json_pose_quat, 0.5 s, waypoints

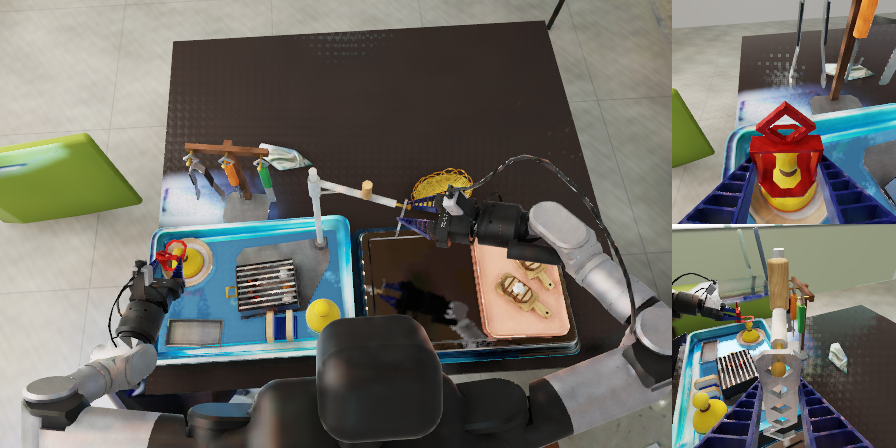R 430 -136 375, 33 91 -24, 94 -35 -1, 32. L 440 425 155, 93 -17 -34, -17 -98 0, 53. Camera 6 25 1356, 38 -2 -92, -7 -100 -1
{"right": {"position": [0.430, -0.136, 0.375], "rotation": [0.354, -0.649, -0.449, -0.502], "gripper": 0.032}, "left": {"position": [0.440, 0.425, 0.155], "rotation": [0.052, 0.815, -0.070, 0.573], "gripper": 0.053}}

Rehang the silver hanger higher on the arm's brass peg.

{"right": {"position": [0.420, -0.160, 0.382], "rotation": [0.354, -0.648, -0.450, -0.503], "gripper": 0.000}, "left": {"rotation": [0.052, 0.815, -0.070, 0.572], "gripper": 0.011}}
